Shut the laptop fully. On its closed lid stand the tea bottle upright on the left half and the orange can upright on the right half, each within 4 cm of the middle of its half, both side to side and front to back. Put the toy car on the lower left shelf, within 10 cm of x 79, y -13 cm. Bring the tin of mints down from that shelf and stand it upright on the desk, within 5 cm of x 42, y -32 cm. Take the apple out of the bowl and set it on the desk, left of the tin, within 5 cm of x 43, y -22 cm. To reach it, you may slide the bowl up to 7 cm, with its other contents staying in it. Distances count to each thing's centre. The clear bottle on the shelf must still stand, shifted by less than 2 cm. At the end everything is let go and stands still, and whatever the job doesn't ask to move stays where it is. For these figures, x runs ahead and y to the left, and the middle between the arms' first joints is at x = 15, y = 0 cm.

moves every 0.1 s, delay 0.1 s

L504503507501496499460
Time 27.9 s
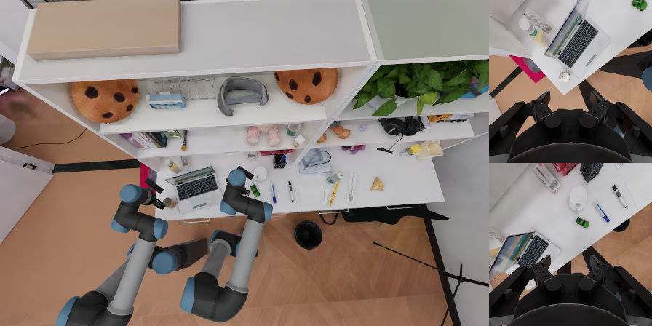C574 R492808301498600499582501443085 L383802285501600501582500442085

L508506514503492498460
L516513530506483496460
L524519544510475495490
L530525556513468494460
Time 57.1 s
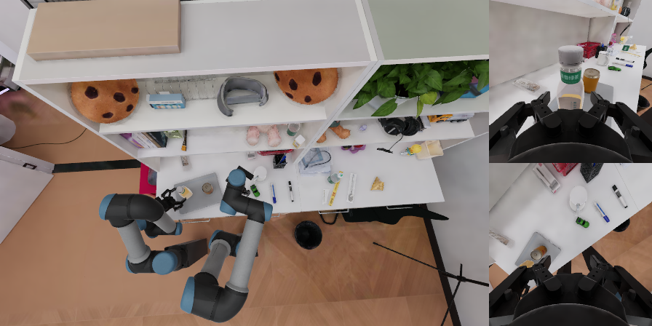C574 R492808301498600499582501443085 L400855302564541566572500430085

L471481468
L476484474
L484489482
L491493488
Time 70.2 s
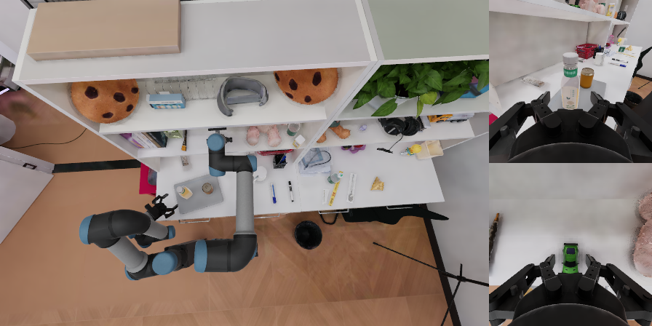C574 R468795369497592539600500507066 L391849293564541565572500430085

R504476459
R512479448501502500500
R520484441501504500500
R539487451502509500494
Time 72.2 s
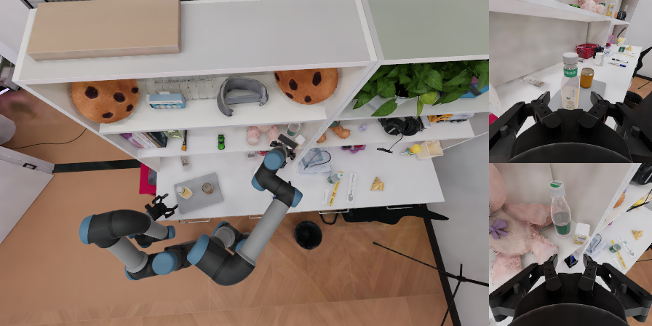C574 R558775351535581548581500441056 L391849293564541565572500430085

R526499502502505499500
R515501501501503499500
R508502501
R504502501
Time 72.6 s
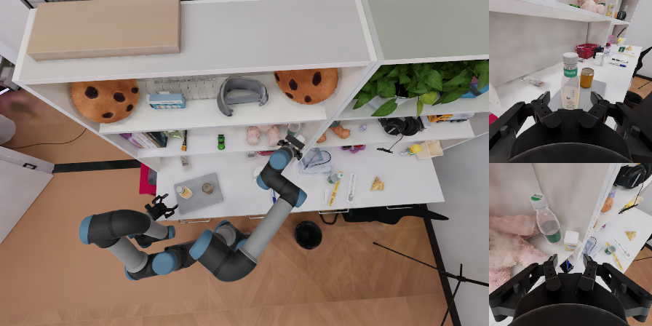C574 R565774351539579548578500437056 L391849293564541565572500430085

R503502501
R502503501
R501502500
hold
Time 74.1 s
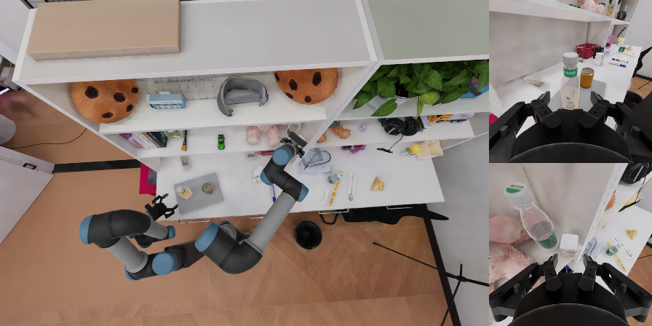C574 R572783357541579546574500433056 L391849293564541565572500430085

R510524515
R510524515
R510522514
R509521513
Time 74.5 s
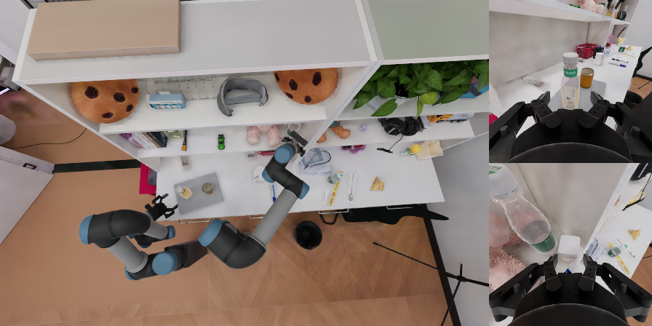C574 R574789361541579546574500433056 L391849293564541565572500430085

R506516509
R504511506
R502506503500501500460
R500503501500501500460
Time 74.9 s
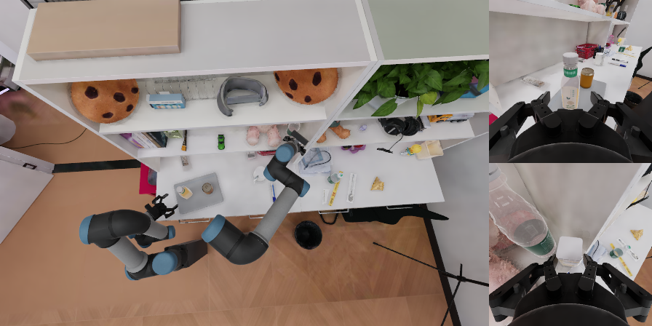C574 R576793363541579546574500433056 L391849293564541565572500430085

R500501500500501500460
R499500500
R498496495500500500460
R497493491500499500460
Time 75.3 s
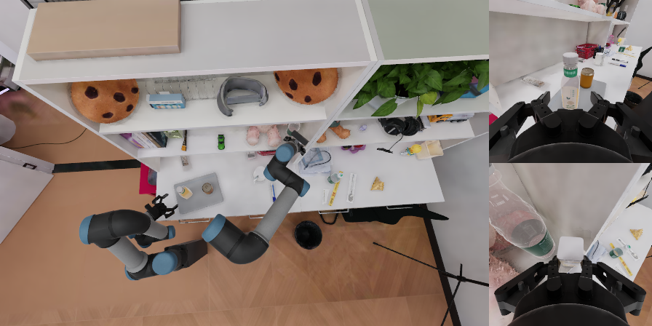C574 R577793363542579546574500432041 L391849293564541565572500430085

R497491488500499500460
R497489486500499500460
R498490489
R499492492
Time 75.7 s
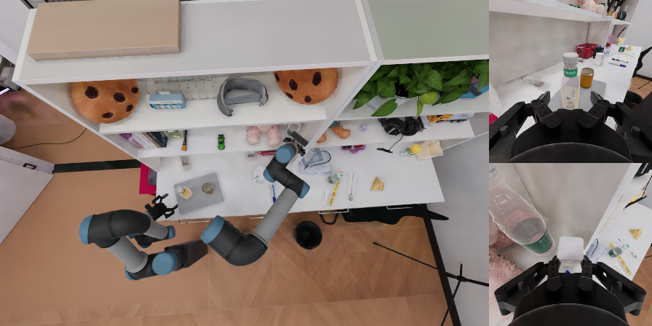C574 R576792361541579545574500433041 L391849293564541565572500430085

R500494494
R500495496
R500496497
R500496498
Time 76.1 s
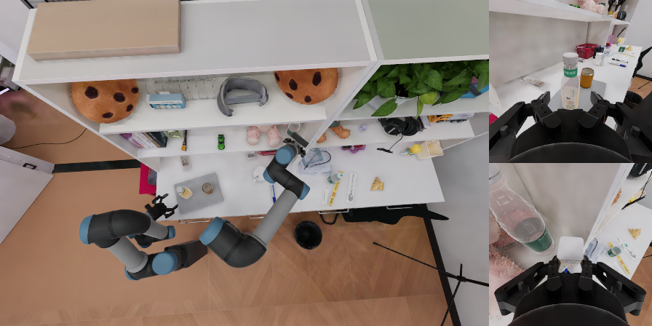C574 R576791359541579546574500433041 L391849293564541565572500430085

R500497499
hold
hold
hold
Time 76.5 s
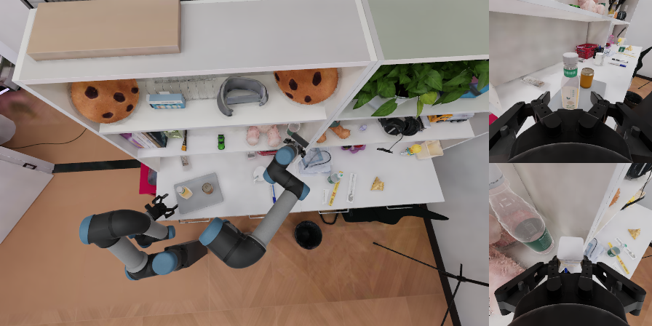C574 R576790359541579546574500433041 L391849293564541565572500430085

hold
R497499490500503500490
R494498480500505500490
R483506459500510500490
R473515441500514500490
R462532431500518500490
R454547427500520500490
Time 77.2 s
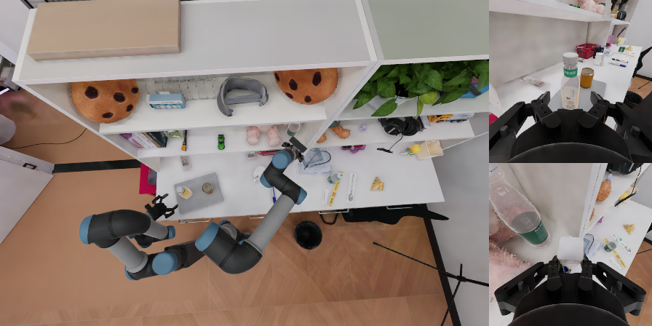C574 R572791351544579543569500428041 L391849293564541565572500430085

R449561429500521500490
R446570433500521500490
R445577437500520500490
R444581441500520500490
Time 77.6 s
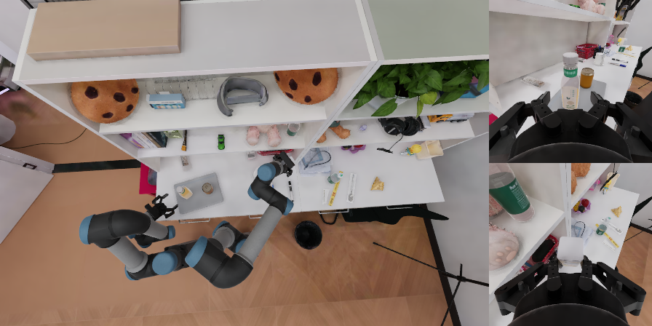C574 R561804334551579535556500417041 L391849293564541565572500430085

R444584444500519500490
R444586446500519500490
R445587447500518500490
R446587447500518499490
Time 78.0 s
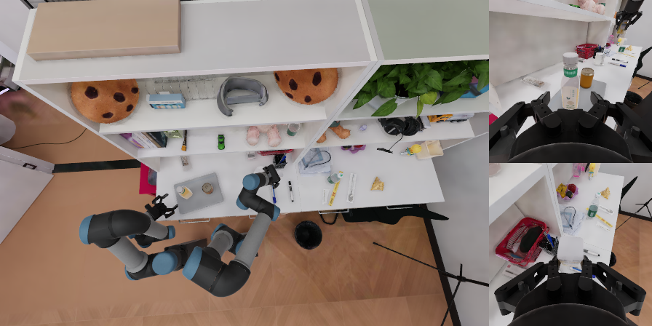C574 R547824321555579526542500409041 L391849293564541565572500430085

R446588447500517499490
R447589447500516499490
R448589448500514500490
R449588448500513500490
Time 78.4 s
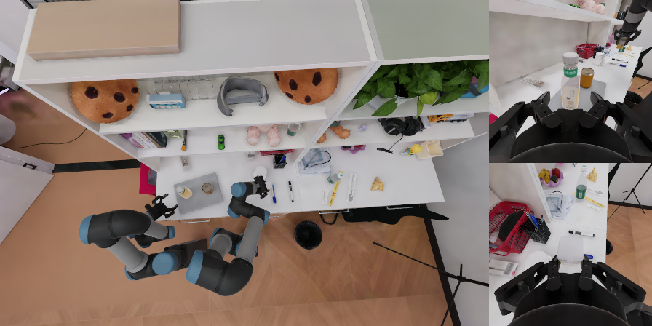C574 R535845309559579518528500404041 L391849293564541565572500430085

R456581454500510500490
R462573459499508500490
R472560469499505499490
R480549477499504499490
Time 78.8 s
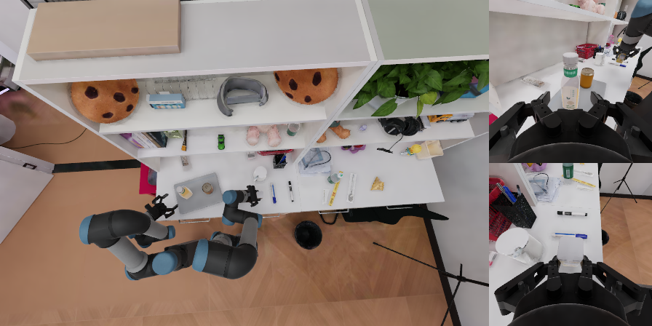C574 R524863299560579513520501402041 L391849293564541565572500430085

R488539485
R493532491
R496523494
R497515496
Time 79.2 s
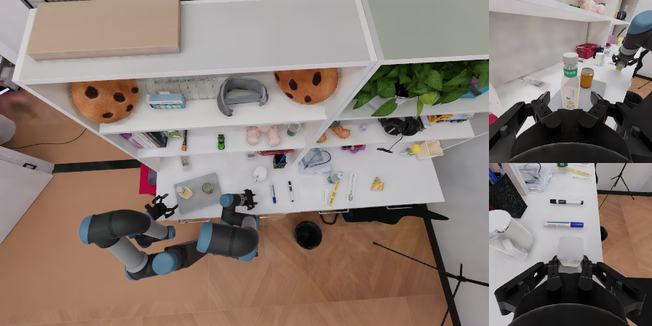C574 R520875294561579510517500401041 L391849293564541565572500430085

R498509497
R499505498
R499503498
R499501499
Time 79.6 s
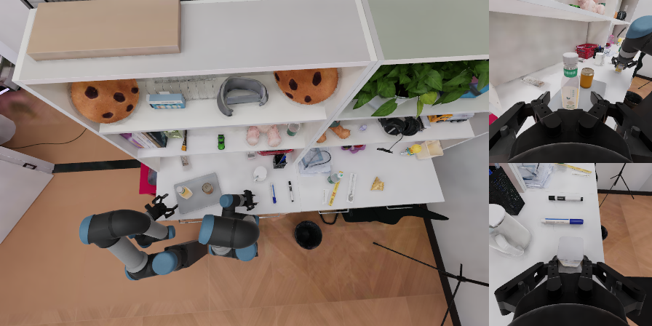C574 R520878293561579510517500401041 L391849293564541565572500430085

R499501499
hold
hold
hold
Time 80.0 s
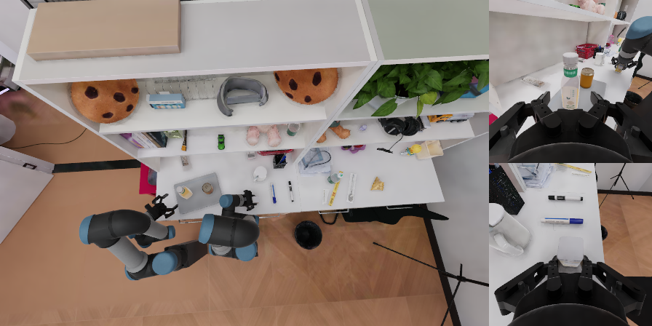C574 R519878293561579510517500401041 L391849293564541565572500430085

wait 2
R501501500
R501502500
R501502500
R501503500
R500502500500500500523
R500501500500500500523
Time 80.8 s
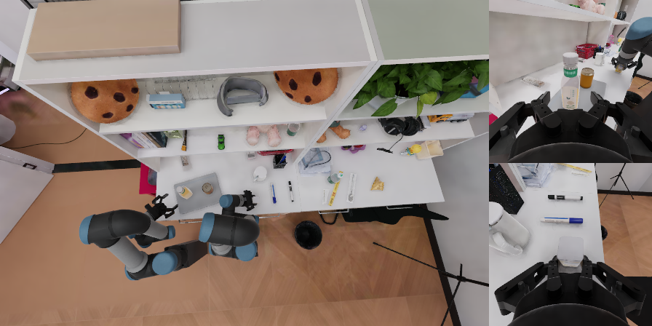C574 R519879293561579510517500401041 L391849293564541565572500430085

R500500500500500500523
R500500500501500500523
R500500500501500500523
R500500500500500500509
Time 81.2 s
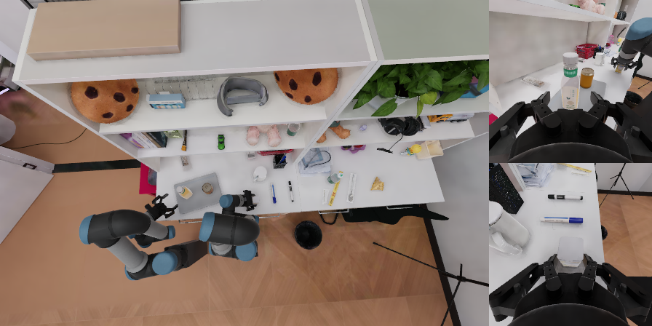C574 R519879293561579510517500401060 L391849293564541565572500430085

hold
hold
hold
hold
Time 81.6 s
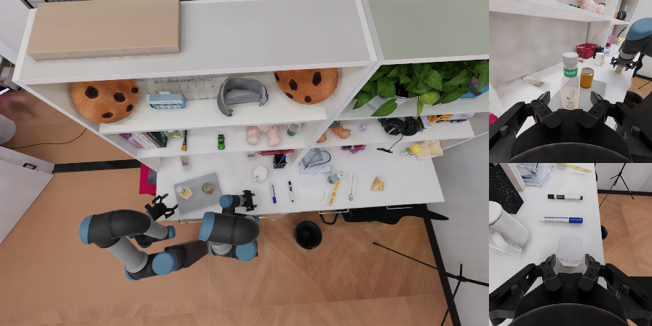C574 R519879293561579510517500401064 L391849293564541565572500430085

hold
R500499502
R496488501
R491478500
